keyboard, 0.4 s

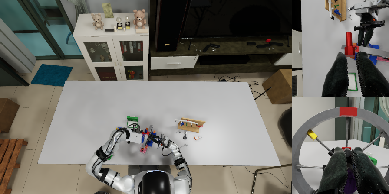R 40 1020 263, -89 -27 37, 39 0 92, 9. L -24 840 237, 71 65 27, -14 51 -85, 12. Camera 1169, 0 87 49, 100 0 0

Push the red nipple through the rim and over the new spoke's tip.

R> x9 L> d8 r8 w5 i7 e7 j13 x12
